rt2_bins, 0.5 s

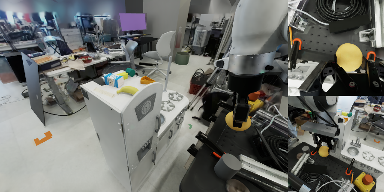R 289 47 90, -26 -5 -97, -22 97 1, 57. Camera 313 466 373, 58 -58 -57, -70 -71 1

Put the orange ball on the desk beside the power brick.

0 116 124 106 128 130 130 208
